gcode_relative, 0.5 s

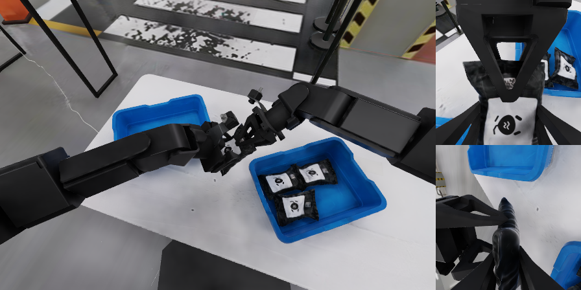R 464 -37 174, -26 72 -64, 21 -61 -77, 22. L 456 -13 162, 27 -74 -62, -94 -35 0, 58. Base. Camera 217 24 600, 50 0 -87, 0 -100 0

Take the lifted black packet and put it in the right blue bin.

T1 G91 G1 X-0.1 Y-0.9 Z-1.1 A-0.2 B0.0 C0.1 S10.6
T2 G91 G1 X0.1 Y0.2 Z-0.3 A0.1 B0.0 C0.2 S29.9
